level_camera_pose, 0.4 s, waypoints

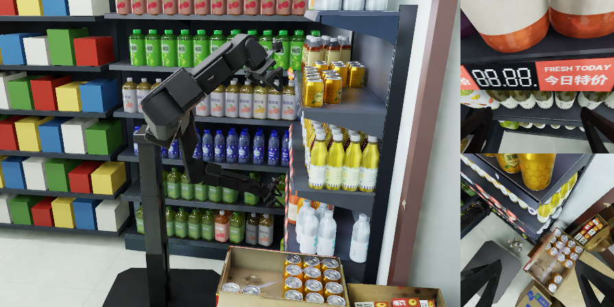R 133 235 1278, 52 79 32, 53 -1 -85, 84. L 270 967 1918, 86 51 6, -4 18 -98, 99. Base. Camera 324, 0 34 94, 100 0 0
R533559570552579532553499415084 L568742730586551506496518402099 B500500500

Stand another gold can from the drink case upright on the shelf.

R531558568552579531553499415085
